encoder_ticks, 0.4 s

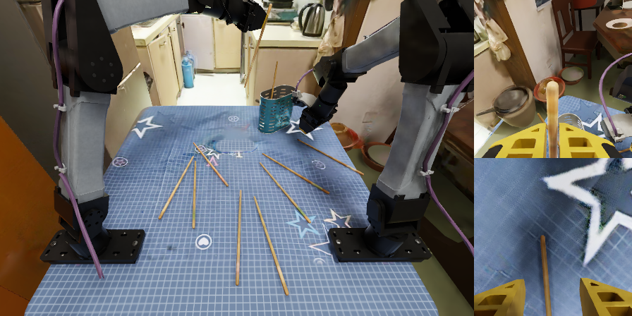R joints 6 106 72 -39 -6 -32, 394 -251 66, 27 14 -95, 62 -78 6, 35. L joints -34 116 120 -21 22 18, 459 -72 379, 53 -81 -26, -85 -49 -21, 5. Camera -237 4 478, 76 -1 -66, -1 -100 0
2117,3257,2867,1603,1979,1683,35,1664,3367,3414,1814,2299,2258,5

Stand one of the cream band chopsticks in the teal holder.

2123,3278,2850,1555,1992,1653,36,1631,3441,3439,2028,2268,2096,0
